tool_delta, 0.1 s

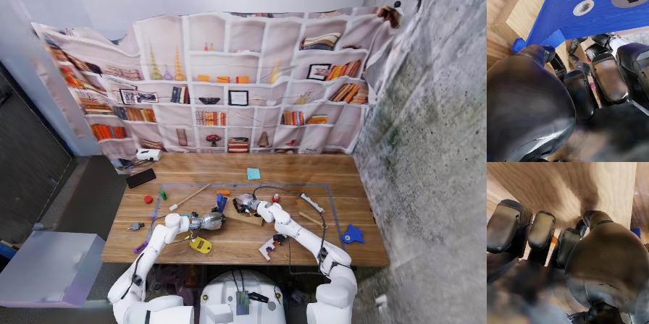R -18 1252 650, -57 81 -14, 28 4 -96, 0, tips 48 -163 229, 47 -168 229, 36 -146 143, 59 -145 137, 72 -151 119. L -108 1234 609, 17 57 80, 97 -22 -5, 0, tips -34 172 214, -38 179 217, -21 159 126, 2 160 127, 18 171 111. Camera 1289, 1 78 62, 100 -2 0

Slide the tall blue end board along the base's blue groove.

R517511510498502503500t500501501i500501500 L501493503498499502500t500500500i500500500
